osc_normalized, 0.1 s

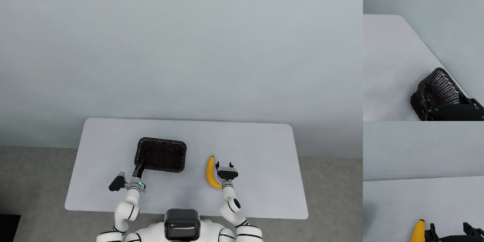R 364 -265 103, 75 -11 -66, -13 -99 2, 62. L 361 205 179, 75 0 -66, 50 -65 57, 62. Camera 57 -10 1371, 42 -1 -91, -4 -100 0

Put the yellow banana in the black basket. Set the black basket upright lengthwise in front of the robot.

[-0.064, 0.090, -0.035, 0.009, 0.097, 0.030, -1.00, -0.022, -0.080, -0.027, -0.081, 0.116, 0.084, -1.00]
